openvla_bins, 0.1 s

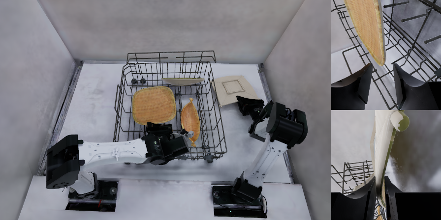R 392 -61 976, -15 -74 66, 8 65 75, 11. L -60 76 782, -6 -47 88, 9 87 48, 36. Camera 873, -1 -50 -86

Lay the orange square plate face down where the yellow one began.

128 128 128 128 128 128 0 128 128 128 128 128 128 99
